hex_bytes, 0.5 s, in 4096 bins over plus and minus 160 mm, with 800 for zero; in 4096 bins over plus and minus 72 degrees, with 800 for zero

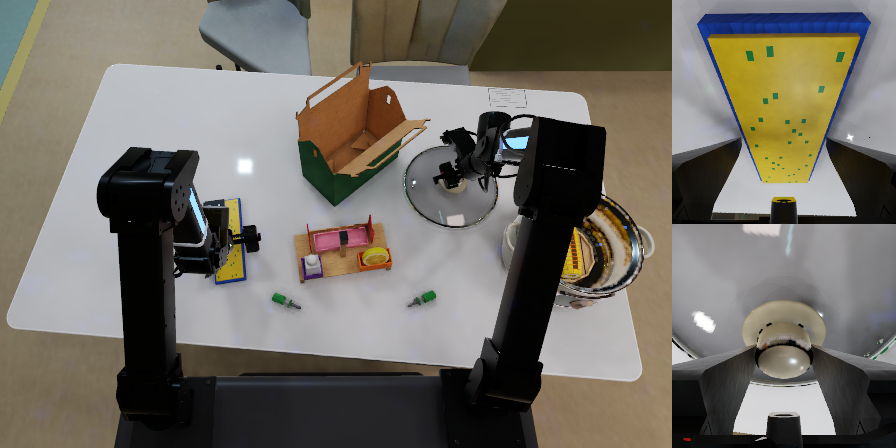R 295 864 506, -11 95 31, -95 0 -32, 43. L -257 900 353, -8 87 49, -99 0 -15, 82. Camera 912, 0 92 40, 100 0 0

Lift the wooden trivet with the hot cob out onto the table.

81A8138017FF8198002B98117F5806801805804017
